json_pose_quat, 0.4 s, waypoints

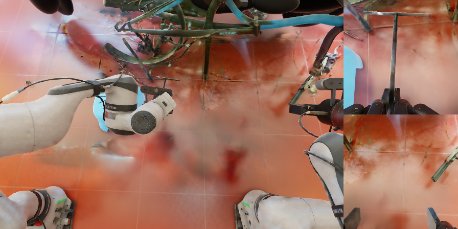R 348 -530 383, 47 0 -88, 1 -100 0, 89. L 419 -21 186, 49 -6 -87, -13 -99 0, 11. Camera 85 -87 1034, 33 1 -94, 2 -100 -1
{"right": {"position": [0.348, -0.530, 0.383], "rotation": [0.001, 0.970, 0.004, 0.244], "gripper": 0.089}, "left": {"position": [0.419, -0.021, 0.186], "rotation": [0.015, 0.965, -0.063, 0.254], "gripper": 0.011}}

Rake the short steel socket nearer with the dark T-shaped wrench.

{"left": {"position": [0.388, -0.064, 0.084], "rotation": [0.021, 0.954, -0.074, 0.290], "gripper": 0.000}}
